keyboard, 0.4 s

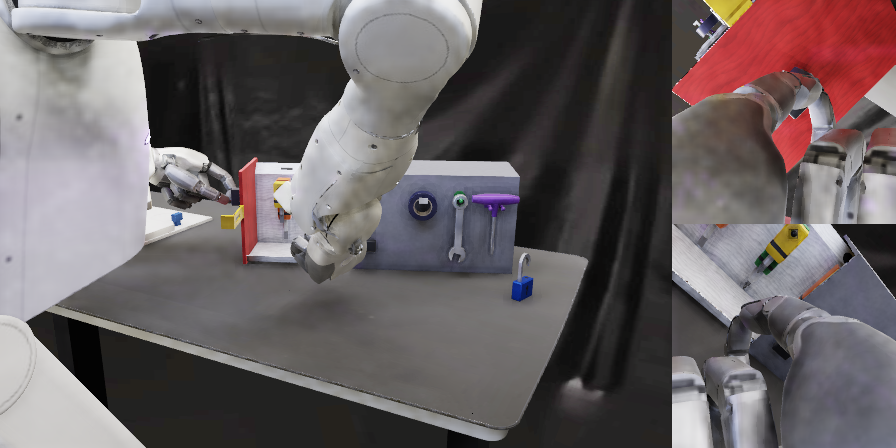R -19 297 946, -31 -1 95, 0 -100 -1, 0, tips -36 -97 187, -35 -99 188, -23 -77 97, -3 -80 91, 15 -86 82. L -192 291 1111, 77 61 -18, 17 7 98, 0, tips -35 95 189, -36 100 189, -20 77 100, 0 78 93, 19 82 85. Camera 397, 0 29 96, 100 0 0

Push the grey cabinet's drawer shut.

L> d23 s3
